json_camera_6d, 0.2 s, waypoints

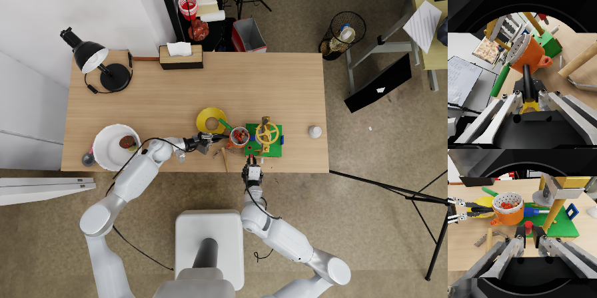R 125 34 998, 4 -76 65, 100 5 0, 16. L -10 -60 1049, 91 -23 35, -3 80 60, 16. Camera 1127, 0 -13 -99
{"right": {"position": [0.125, 0.034, 0.998], "rotation": [0.031, -0.647, -0.762, 0.999, 0.050, -0.001], "gripper": 0.016}, "left": {"position": [-0.010, -0.060, 1.049], "rotation": [0.423, 0.558, -0.714, -0.033, 0.797, 0.604], "gripper": 0.016}}

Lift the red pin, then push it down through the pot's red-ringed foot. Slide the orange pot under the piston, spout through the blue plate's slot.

{"right": {"position": [0.125, 0.034, 0.998], "rotation": [0.030, -0.646, -0.763, 0.999, 0.048, -0.002], "gripper": 0.000}, "left": {"position": [0.011, -0.057, 1.053], "rotation": [0.422, 0.562, -0.712, -0.036, 0.795, 0.606], "gripper": 0.000}}
